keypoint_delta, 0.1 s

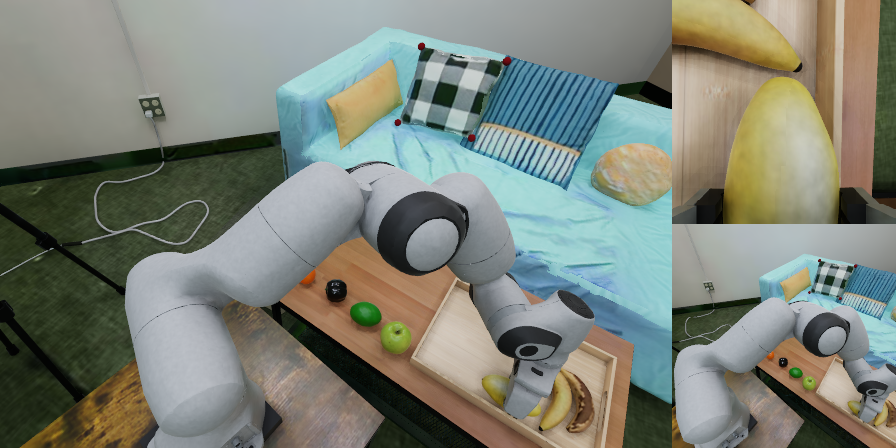R 414 840 298, -13 97 -20, -53 -24 -81, 58. Camera 901, 1 72 70, 100 -2 0

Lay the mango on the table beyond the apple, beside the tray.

R458445562493499494522499489
